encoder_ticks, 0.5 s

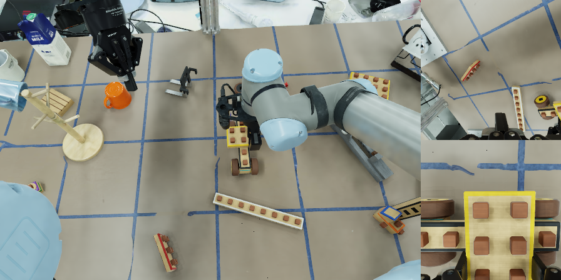R joints 104 -69 105 -126 -91 -77, 519 -109 74, -2 0 -100, 100 1 -2, 64. L joints -93 -118 -52 -132 79 -64, 519 162 347, -55 -16 -82, 77 -47 -43, 0. Camera 177 -20 802, 42 4 -91, -2 -100 -5
3227,1266,3240,617,1018,1169,64,990,703,1456,543,2950,1317,0

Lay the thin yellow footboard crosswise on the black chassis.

3227,1273,3244,607,1018,1169,24,990,703,1456,543,2950,1317,0
